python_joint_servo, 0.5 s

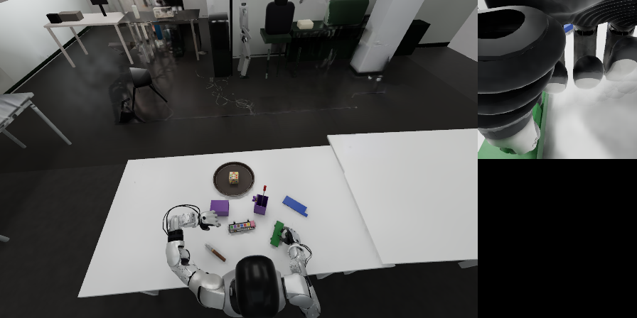R joints 23 -25 3 -31 -31 36 16, 261 -181 17, 32 60 -73, -88 48 1, 19, tips -6 -84 130, -7 -116 130, 4 -79 86, 19 -84 84, 33 -87 74. L joints -49 56 -29 38 36 -83 -24, 285 167 121, -1 -1 -100, 26 -97 1, 32, tips -13 74 135, -14 119 134, -1 79 85, 14 83 83, 28 83 77. Camera -73 42 1062, 64 -2 -77, -6 -100 -2
right.servo_j([0.394, -0.439, 0.052, -0.533, -0.547, 0.636, 0.286])
right.gripper.move(0.019)
right.move_thumb(-0.006, -0.084, 0.130)
right.move_index(-0.007, -0.116, 0.130)
right.move_middle(0.004, -0.079, 0.086)
right.move_ring(0.019, -0.084, 0.084)
right.move_little(0.033, -0.087, 0.074)
left.servo_j([-0.851, 0.983, -0.510, 0.670, 0.623, -1.447, -0.419])
left.gripper.move(0.032)
left.move_thumb(-0.013, 0.074, 0.135)
left.move_index(-0.014, 0.119, 0.134)
left.move_middle(-0.001, 0.079, 0.085)
left.move_ring(0.014, 0.083, 0.083)
left.move_little(0.028, 0.083, 0.077)

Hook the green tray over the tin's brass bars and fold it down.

right.servo_j([0.386, -0.455, 0.048, -0.622, -0.569, 0.715, 0.340])
right.gripper.move(0.000)
left.gripper.move(0.035)
left.move_thumb(-0.013, 0.075, 0.135)
